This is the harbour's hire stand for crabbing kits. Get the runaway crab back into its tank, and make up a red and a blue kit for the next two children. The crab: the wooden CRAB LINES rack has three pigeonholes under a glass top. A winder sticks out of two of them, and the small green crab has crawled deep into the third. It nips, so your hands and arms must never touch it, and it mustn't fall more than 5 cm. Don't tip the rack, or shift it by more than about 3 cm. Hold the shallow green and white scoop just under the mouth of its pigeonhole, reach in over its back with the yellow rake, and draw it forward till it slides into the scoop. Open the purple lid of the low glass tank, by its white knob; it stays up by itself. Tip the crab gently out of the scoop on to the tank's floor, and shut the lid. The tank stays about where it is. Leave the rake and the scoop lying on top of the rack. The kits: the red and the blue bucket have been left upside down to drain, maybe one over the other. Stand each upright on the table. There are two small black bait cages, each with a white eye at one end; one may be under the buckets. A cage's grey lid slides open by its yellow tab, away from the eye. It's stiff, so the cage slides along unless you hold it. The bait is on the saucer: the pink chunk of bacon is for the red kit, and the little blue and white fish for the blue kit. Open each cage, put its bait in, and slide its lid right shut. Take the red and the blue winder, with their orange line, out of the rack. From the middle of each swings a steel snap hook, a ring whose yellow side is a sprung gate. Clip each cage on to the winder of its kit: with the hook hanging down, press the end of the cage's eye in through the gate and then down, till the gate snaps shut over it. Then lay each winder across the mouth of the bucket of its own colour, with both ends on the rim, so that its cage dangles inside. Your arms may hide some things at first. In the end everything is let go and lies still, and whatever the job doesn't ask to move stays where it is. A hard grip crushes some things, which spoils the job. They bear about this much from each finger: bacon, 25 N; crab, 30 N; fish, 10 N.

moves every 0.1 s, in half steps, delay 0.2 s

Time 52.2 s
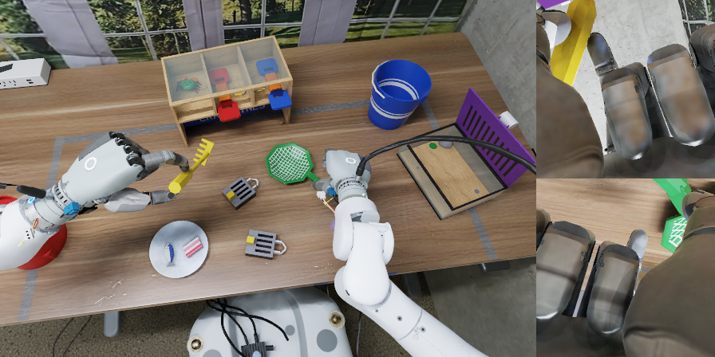C561 R530675349491597524456518412037e587636233 L465625318571561535524433570014e394607217

R469446525512486508500 L530496502490496478490e512518498
R468440531515484509500 L530498502490496478490
R473442530513484507500 L532500498490498478490
R469440532515484509500 L533500499488498476490
R468440533516484507500 L531500501488496476490
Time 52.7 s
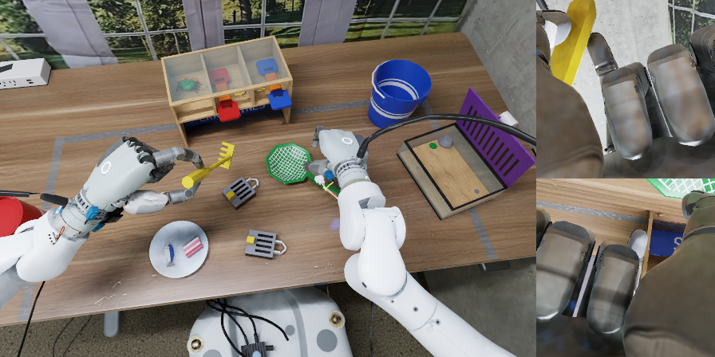C561 R523662355482593531466523409037e590634235 L472623318581549533510435575014e398613216

R467440526518482509500 L536500500489496473490
R465438518519480511500 L540498499487496472490
R478452510513486507500 L532498498490496478490
R480458491515484509500 L533498499490496475490
R472454474519478511500 L540494501488496469490
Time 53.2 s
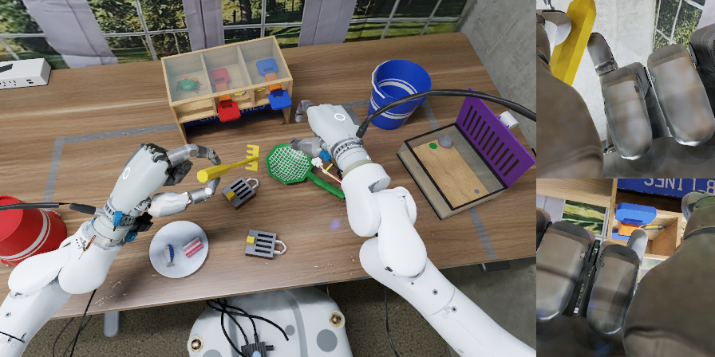C561 R514647360469586540478534409037e594632236 L480622319589533532493442581014e404620214

R477462452519476511500 L532500498491498479490
R482472440517478512500 L513504494497500493490
R490486446512484508500
R492490442512486506500
R491486435513484507500
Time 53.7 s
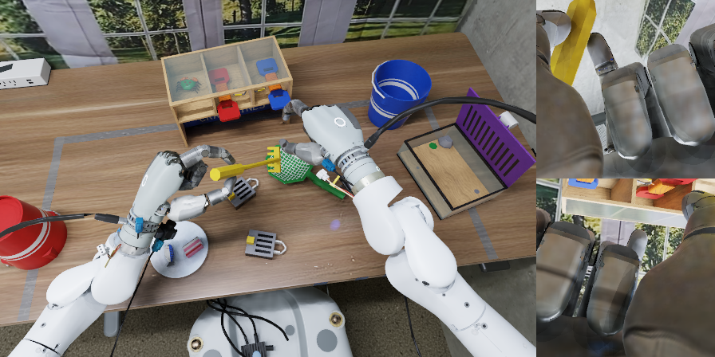C561 R508638350453576545490546412037e601630229 L485621319592522533483447583014e409624212

R490490433512484508500
R496498460507490505500
R497498467505492503500e522484485
R497494467507492502500
R495496465505492503500
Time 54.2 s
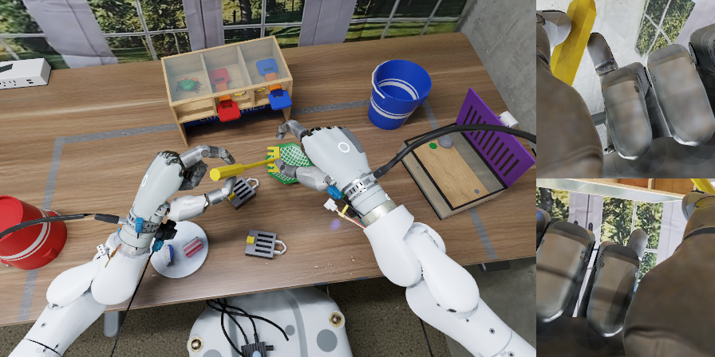C561 R506635338443568546497554416037e607626221 L485621319592522533483447583014e409624212

R495498471505494503500
R497498480504494502500
R496500483
R499500486501496502500
R497498484503496503500
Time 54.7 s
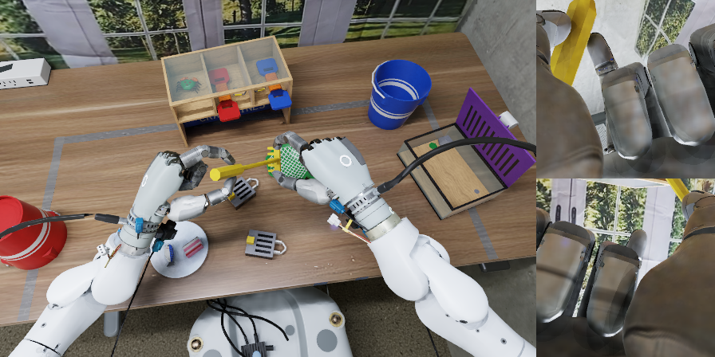C561 R505634331439565546500558418037e610624218 L485621319592522533483447583014e409624212

R499498486504496502500
R500502487
R501504492
R500502497
hold
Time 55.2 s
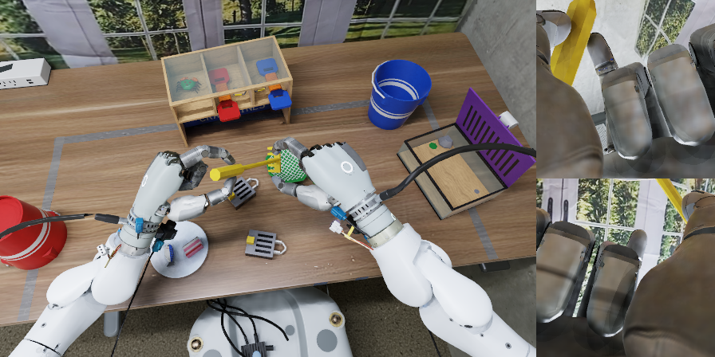C561 R504633328437563545501559419037e611623217 L485621319592522533483447583014e409624212

hold
R488512510
R478522518501500502500
R478522518
R481520515501502502500
R483516514
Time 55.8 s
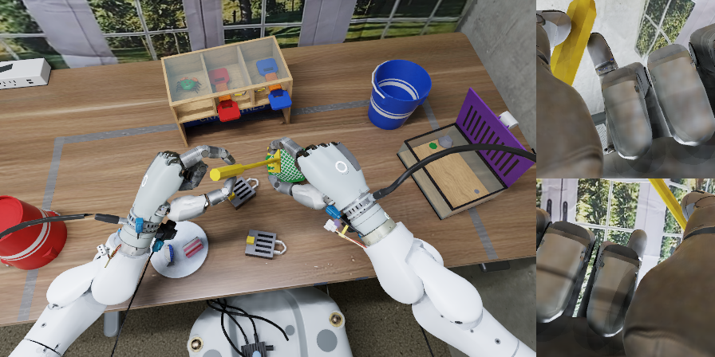C561 R502636331437563546501560420037e608625219 L485621319592522533483447583014e409624212

R485518510
R488514507
R489510506
R488510507
R489510509
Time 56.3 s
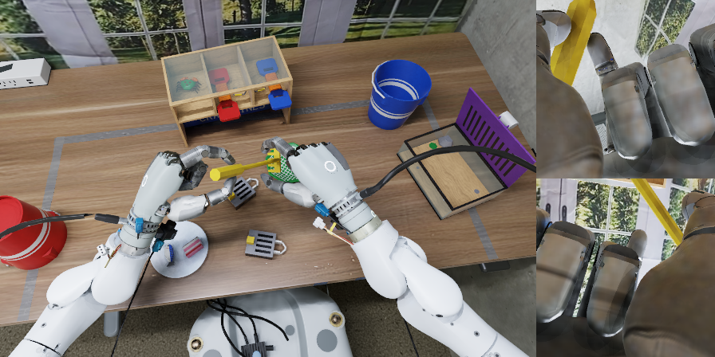C561 R498639333437562547500560420037e605628221 L485621319592522533483447583014e409624212

R488512507
R491508505
R496504501500500500462
R497502500501500502462
R499502498501500502490
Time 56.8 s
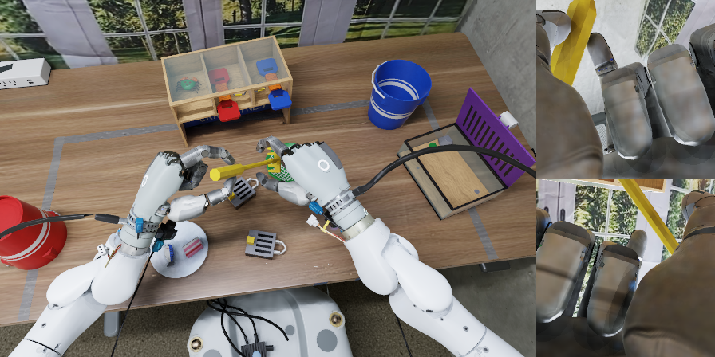C561 R497641335437562547500560420011e603629223 L485621319592522533483447583014e409624212

hold
hold
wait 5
L498500501500500500533
L498500501500500500533
L501500502500500500524
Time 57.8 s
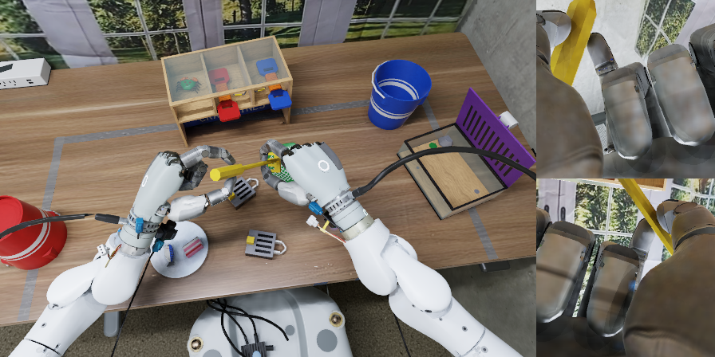C561 R497641335437561548499561421006e603629223 L485621319592522532483447583017e409624212

hold
hold
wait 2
L472494491
L444486481
L452490485
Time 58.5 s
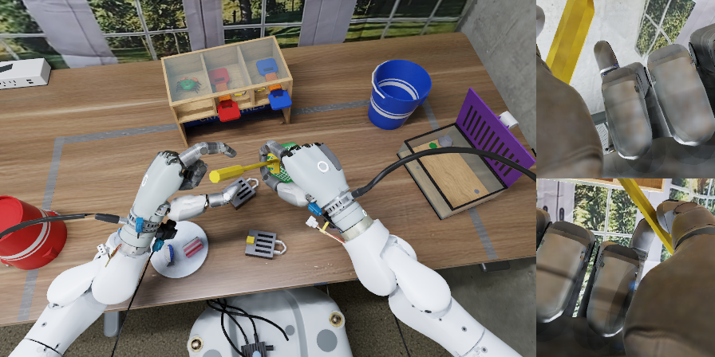C561 R496641334437561547500561421006e604628223 L484621318592522532483447583041e408624212

R511496507502492486497 L470494485505502506500
R520492512505486471497 L473496483509504511500
R529480520510484464497 L480500488516506520500
R526478520510484464497 L498504494523508525500
R527482517510484464497 L509502498527510527500
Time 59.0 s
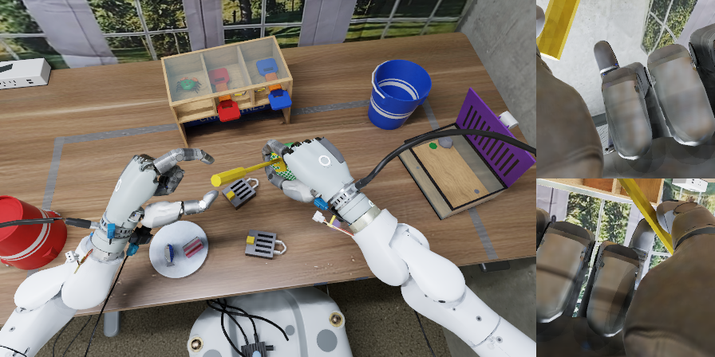C561 R500642336444571544516561422006e609624228 L476620314591528531490442581041e403620212

R525480518510484464497 L508500501527508527500
R525482518510484464497 L510500500527508527500
R525480518510484464497 L512500498527510527500
R525482518508482465497 L514500499527510527500
R525482518508482465497 L513498500527510527500
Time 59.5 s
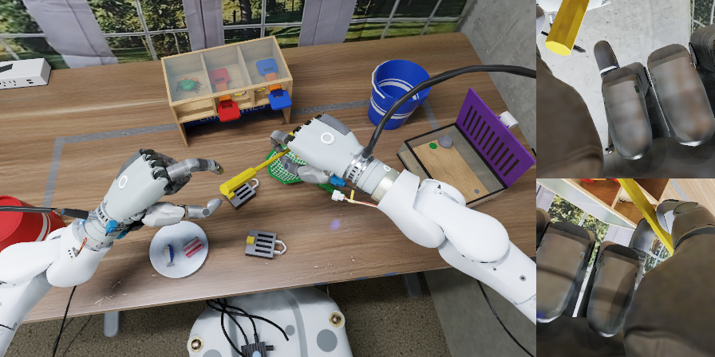C561 R506640339463583542545555430006e617612240 L480624312585544531515426565042e402617218

R528484522510484464497 L515496496527512527500
R526484520510484464497 L515496496527512527500
R525486518510484464497 L515498496527510527500
R526486520510484464497 L516500495527510527500
R525486518507484464497 L519500495528512529500
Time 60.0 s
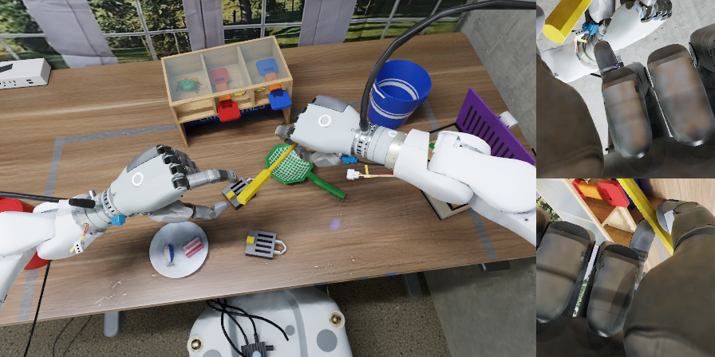C561 R512637343484589544571541442006e620601252 L483626311575557535540420545042e400614224

R526486520507484464497 L520498497528512529500
R519486518507486471497 L523496497527512527500
R514488514507490479497 L526498497527512527500
R512492511503492482497 L530498499528512529500
R513494510503492482497 L532496502528512529500
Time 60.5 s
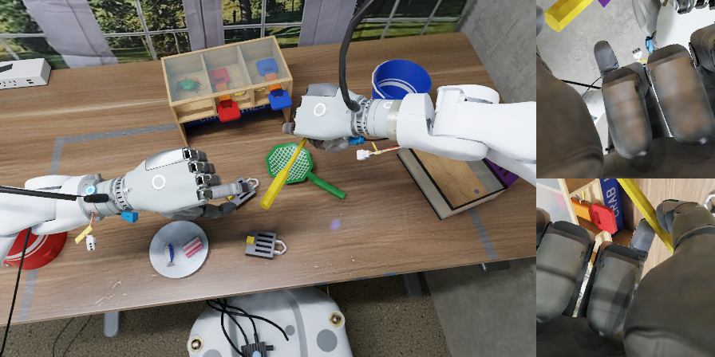C561 R518635346503588548586522454006e618594262 L488628311563565542563425522042e399610229

R510492510503492482497 L535496502527512530500e493474529
R510494510503492482497 L537496501527512530500e493472533
R510494510505492483497 L536498500527512530500
R513494510503492482497 L537498501528512529500
R515494509503492482497 L537496501527514527500
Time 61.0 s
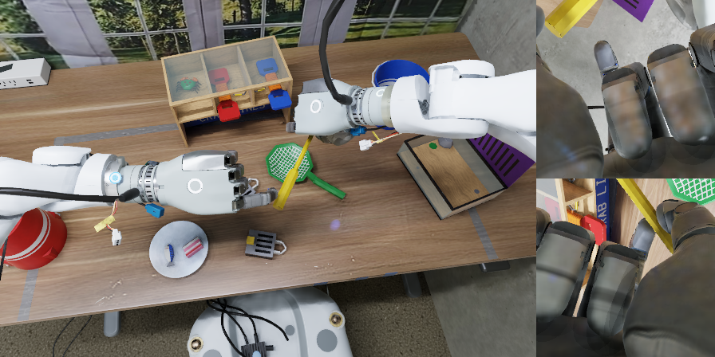C561 R521634348513585551591510460006e615592269 L496628312549569553581442500042e398605236

R512492508503490482497 L538496500525514528500
R512494508503492482497 L537496501527512530500
R510494510503492482497 L538496500528512529500e505466545
R507496505502494490497 L524496498517508517500e497466528
R503498503 L519498498513508516500
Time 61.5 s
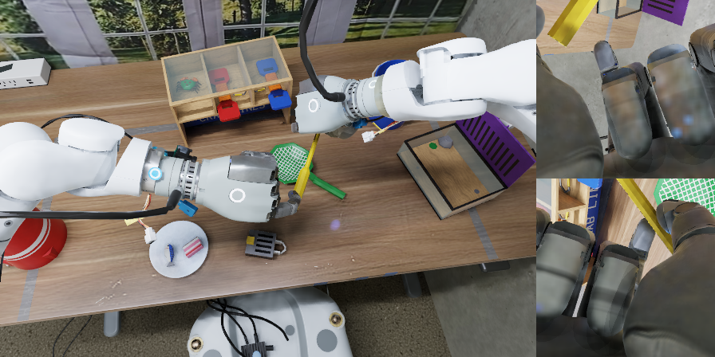C561 R524633349523581554594495467006e613589274 L505628313538567564592466481042e401601245

L517504502515508519500
R504500502 L524498498517508517500
L516498497510506510500e499476518
L513498497509504508500e495470517
L510502500510504512500
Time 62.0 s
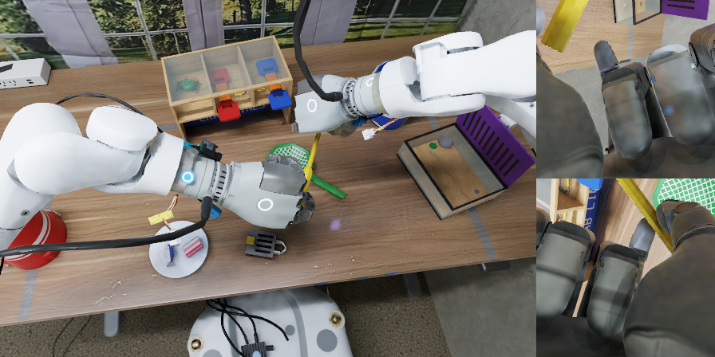C561 R524632350523580555595495469006e612589275 L509628313533564570594480473042e402596252

L516502497511506514500
L517500499511506514500
L513500500509506511500e503472520
L507498499505504506500e496476511
hold
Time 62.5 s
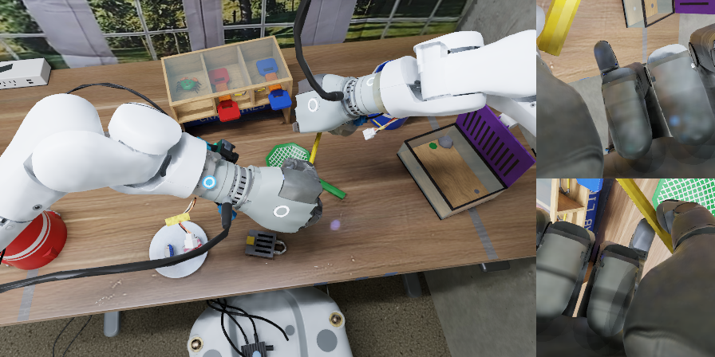C561 R524632350523580555595494469006e612588275 L512629314530561573595492468042e404592256

hold
hold
hold
hold
hold
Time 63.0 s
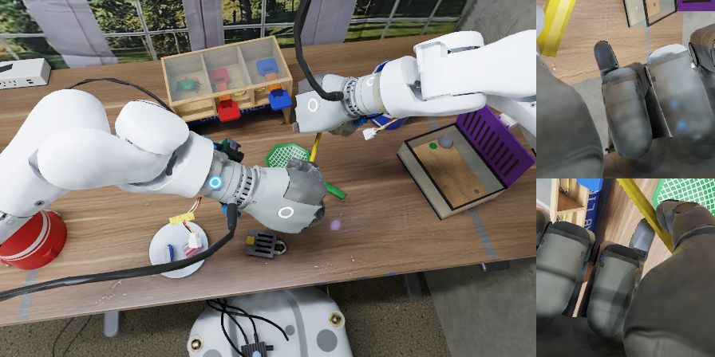C561 R524632350523580555595494469006e612588275 L512629314529561574594494468042e404590258

hold
L508514517499498493500
L516528533497498487500
L515540534496498488500
L515538529495500491500
L517530525496500495500
L514526524
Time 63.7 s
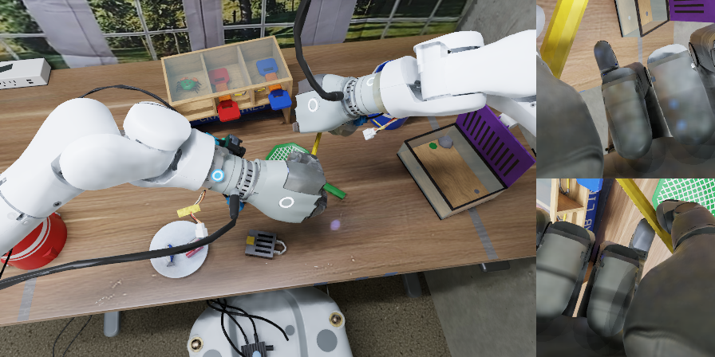C561 R524632350523580555595494469006e612588275 L515634321533558574594487469042e405593257

L510514512499500498460
L504504505499500498460
L503500500499500498486
L502500499500500500489
L502500499500500500489
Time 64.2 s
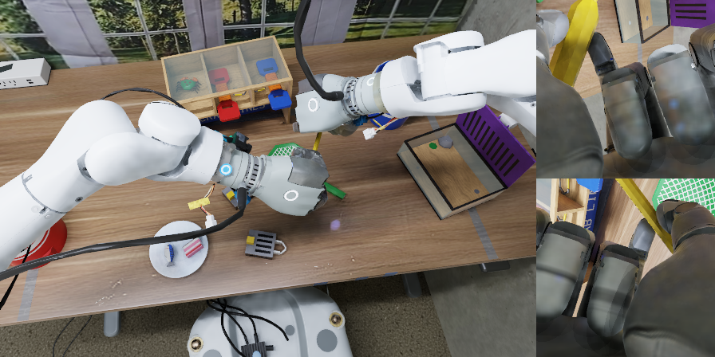C561 R524632350523580555595494468006e612588275 L517637324533559574594486469015e407594259

L502500499500500500489
R500500500500500500538
R500500500500500500538
R500500500500500500525
R500500500500500500505
hold
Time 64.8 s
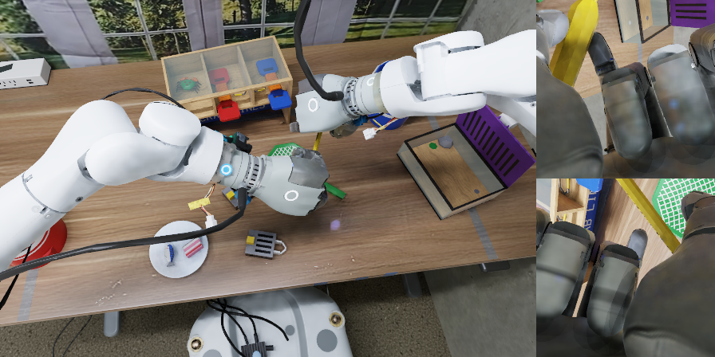C561 R524632350523580555595494468038e612588275 L517637324533559574594486469015e407594259

hold
hold
R492476483
R485452468
R487458477
R489466483501504502500
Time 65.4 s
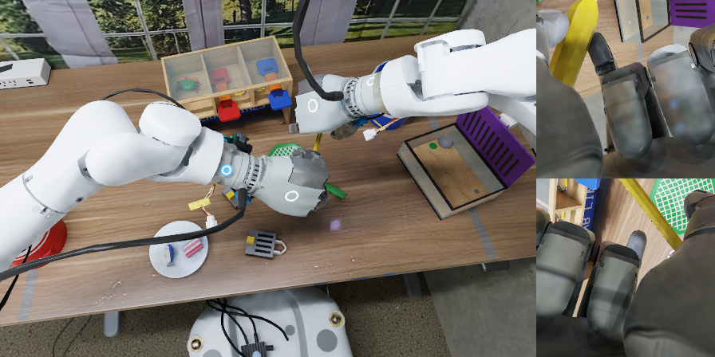C561 R523629346523581554595494468039e612588275 L517637324533559574594486469015e407594259

R488468479500508503500
R484484490501512507500 L489522483498494501490
R488506507499518508500 L480544465497486503490
R492524509496518511500 L475558453495484504490
R488530510494520512500 L476558450495484504490
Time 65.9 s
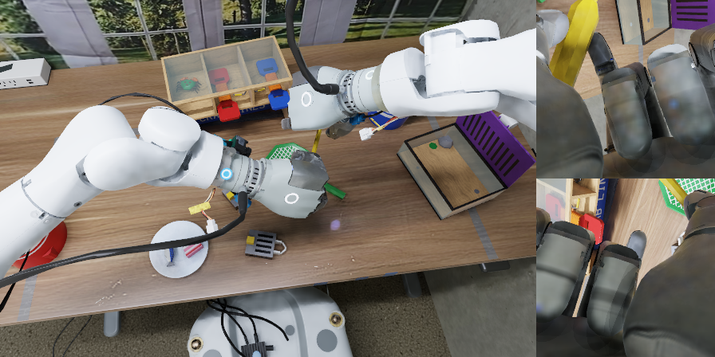C561 R521624344525582552592498460039e613587275 L515641321529560575596487474015e406597255

R488534514496524514500 L477556452495482504490
R488536514496522514500 L475554453495482504490
R487540516494524515500 L468548457494482505490
R486544521493528516500 L456546461494480505490
R490534513494520512500 L467532475497486503490
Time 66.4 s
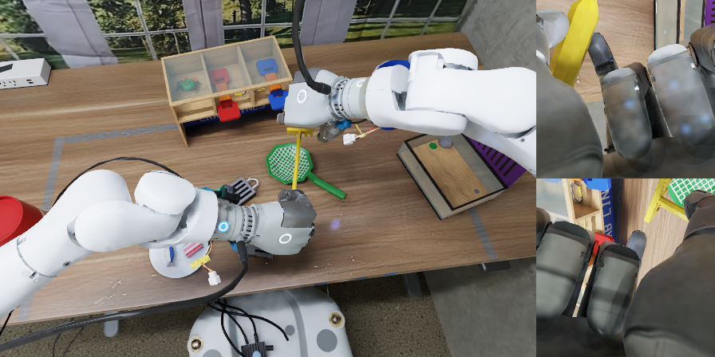C561 R518631349525586544582506443039e612594272 L508654310514564576599490490015e400603243

R493538513494522512500 L455522485497488503490
R489544522495528517500 L438512493495484504490
R489536512494520512500 L449510500498486504490
R491536508495518509500 L452498508500490503490
R490532516496522511500 L442488514497490503490
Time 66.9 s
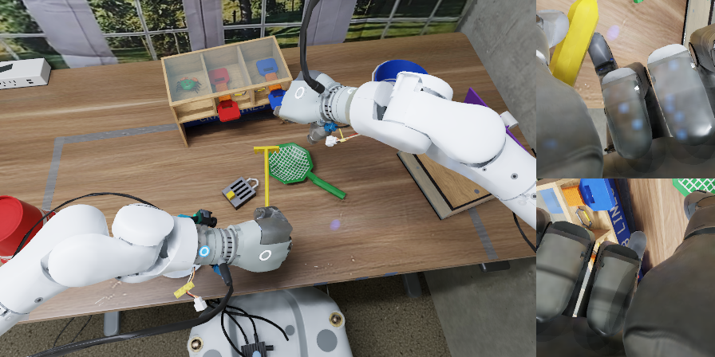C561 R516640354523591536567512427039e608603269 L496659307503566575600493503015e394602233

R490538513494522512500 L432486521498488504490
R492538512494520512500 L433484525498488504490
R493538513496522514500 L430482528498488504490
R493538511493522513500 L427480530501488504490
R497536505493522513500 L426478529501488504490
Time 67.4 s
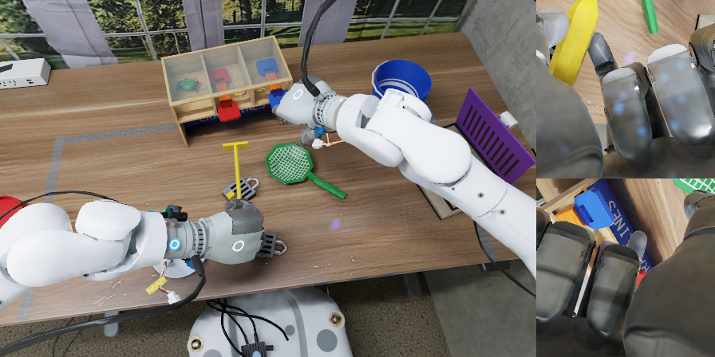C561 R514647358519594530550517415039e604610267 L483656310495568573599495512015e389595228

R502532506496524514500 L427478528498488504490
R503532503496524514500 L429478529498488504490
R506530495494524512500 L427478530500488503490
R511528494494524512500 L423478529500488503490
R511526491496522514500 L426480529498486504490
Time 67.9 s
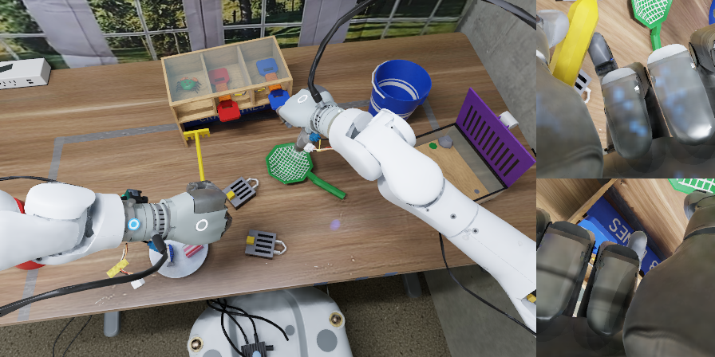C561 R514654360514597522530517406039e600618262 L466652315486569571598498521015e386588225

R517526486495526517500 L454486519500492503490
R525528480494532518500 L480492511
R527530476492534519500 L495498504
R526532474492534519500 L495498504e504514499
R527532476493534521500 L495498504e504516499
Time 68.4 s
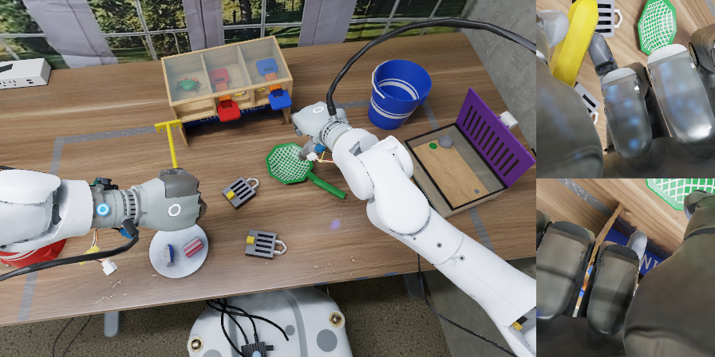C561 R519661357504599515503515401039e596625254 L457649319481570569596500526015e384584223

R527532476493534521500
R530532476492534519505
R530530476492536519505
R529530479493536521500
R527530479495534519500
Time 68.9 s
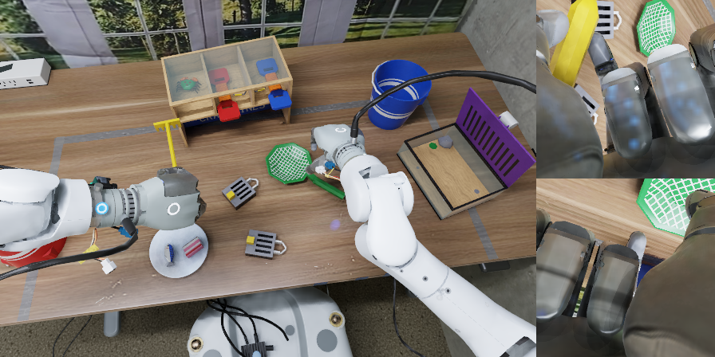C561 R527668352492599510471508405043e592631244 L457649319481569570596500527015e385586223

R519520485496520511500 Le504518499
R511522491497510505500 Le506520498
R507522497498506504500
R506526495498506504500
R506522495
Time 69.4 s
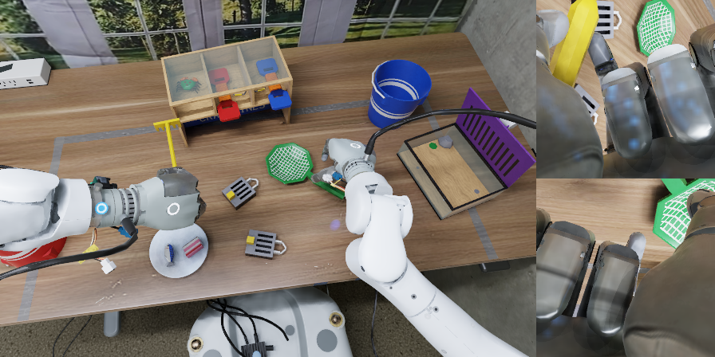C561 R530673349484598510456501410043e587635238 L457649319481569570596499526015e385588223

R505520496498504501500
R506518498498504501500
R503516497500504503500
R505516496500504503500 Le506516501
R503514497 Le506516501
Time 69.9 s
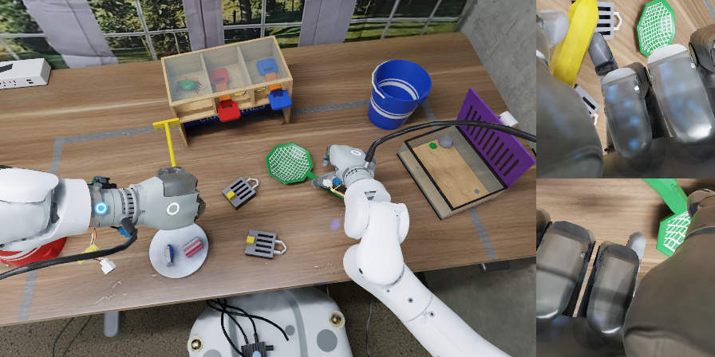C561 R531678348482598510453500412043e586636235 L457649319481569570596500526015e385588222

R502508499
hold
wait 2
R503520500
R504538502
R506544498
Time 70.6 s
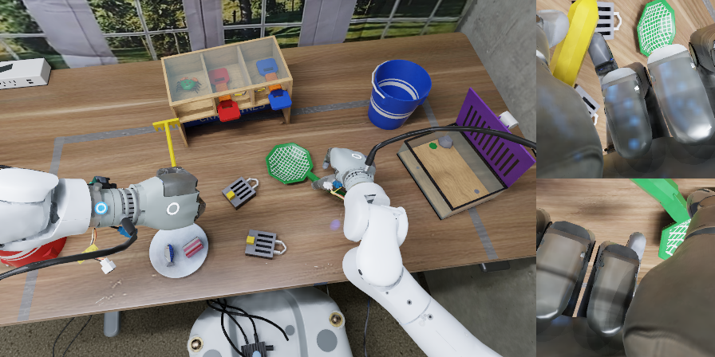C561 R531680348481598510452500412043e585637234 L456649319481569570596500527015e386590222

R503534497
R502528499
R502530499
R502520499499502498460
R502508499499502498460
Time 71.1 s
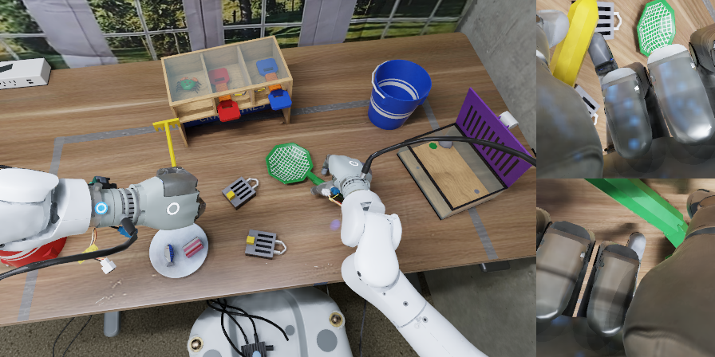C561 R532688348481598510452500412043e584637232 L456649319481569570596500527015e386590222

R499502498500500500482
R497502497500500500488
R499502498500500500488
R500502497498500501488
R490464498
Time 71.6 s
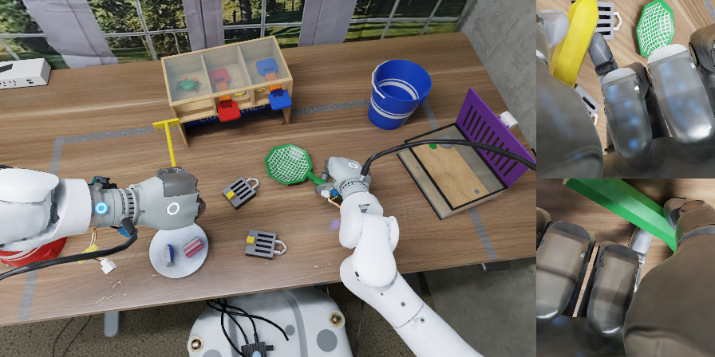C561 R532689348482598510451500413015e583637233 L457649319481569570596500527015e386590222

R481426495
R471396503
R468390505
R478432505
R488470507
R500496503
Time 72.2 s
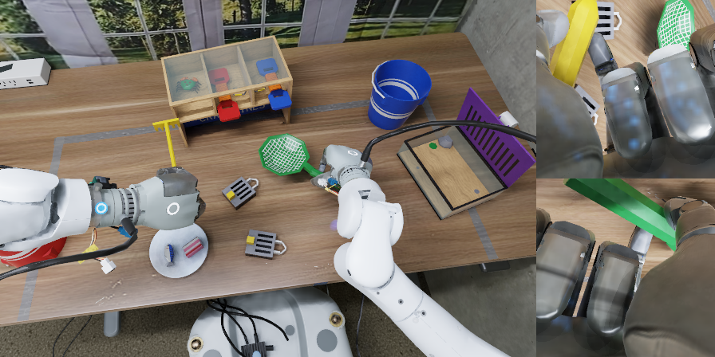C561 R527671347481598509451499413015e584636238 L456649319481569570596500527015e386590222

R500496503
R501496504
R503494503
R503494503
R501496502
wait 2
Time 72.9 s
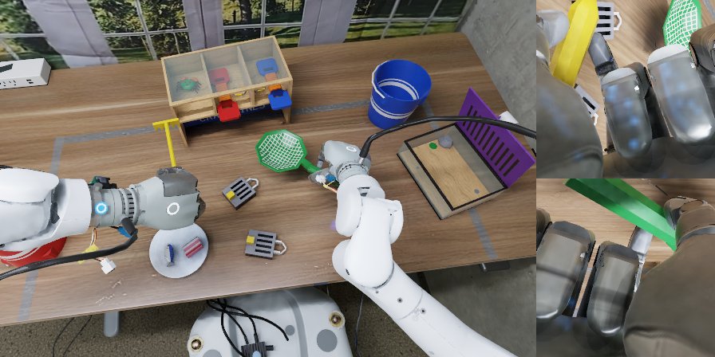C561 R527671347482598509452499413015e583636240 L456649319481569570596500527015e386591224

R471496503499496498490 L516504510497502500490
R441494504499492498490 L533510519494504499490
R423494503497490500490 L540508524496506498490
R423498500496490498490 L538506526496506498490
R423496503496490498490 L540508524494506499490
R424496502496488501490 L540508524494506499490
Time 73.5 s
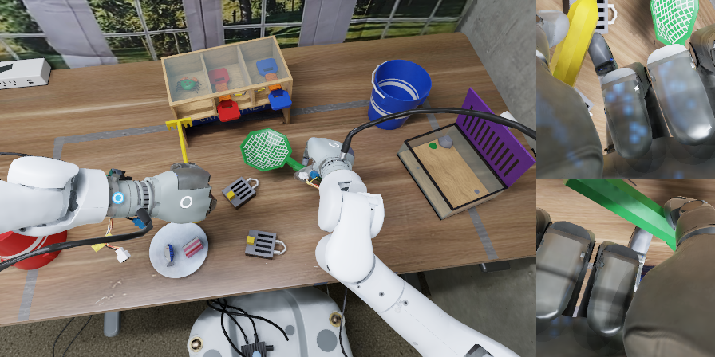C561 R515670348482598507456499410015e577636244 L463651323484572567597500524015e390594230

R426496503497488500490e449500520 L523504515e507490531
R428496504496490498490e447498520 L508498507e494480512
R430498499494492499490 L498498501
R457498501497494500490
R466498502499494498490
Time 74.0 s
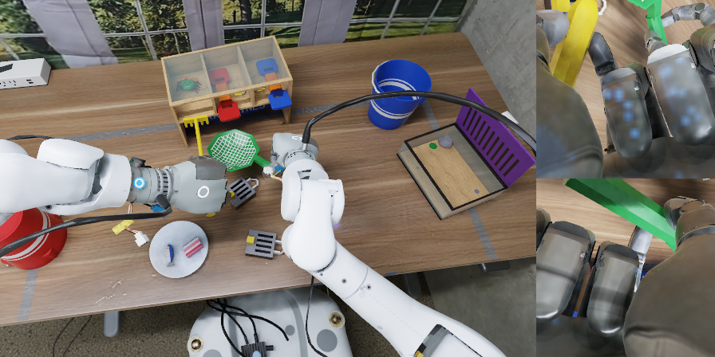C561 R497668349482598502464496407015e566636250 L468652326485574566598500521015e393595237

R466500502
R462498500497494500490
R470500498 Le493484501
R477500500 Le493482501
R479500499
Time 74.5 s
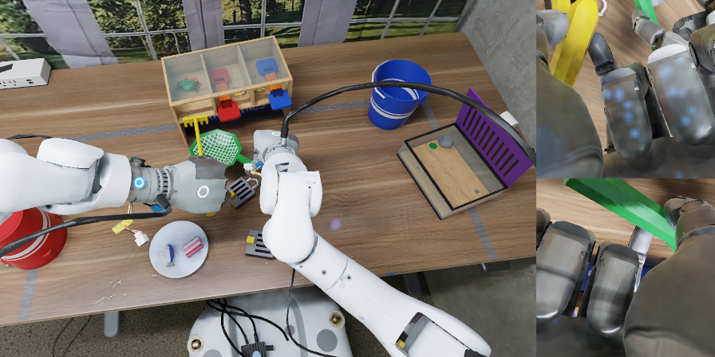C561 R490668349483598500467495406015e561634254 L468652326485574566598500521015e392594238

R480500498499496498490
R483502498
R483500498
R483500498
R489500499
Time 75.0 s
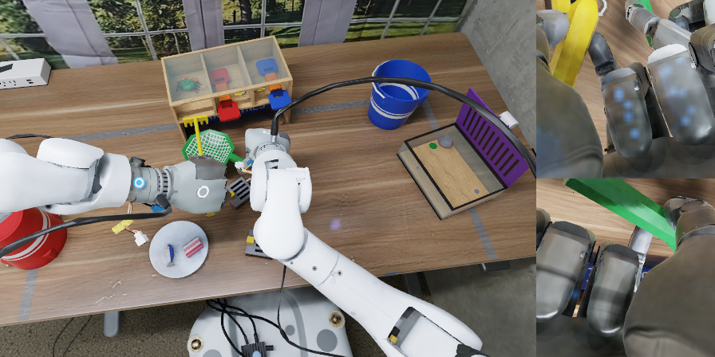C561 R486667349483599500469494405015e558633255 L468652326486574566598500521015e392593238

R496502498
hold
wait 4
R496500508497498500490 L494502518
R494496518494498499490 L489504534
R493490526494500499490 L483504549
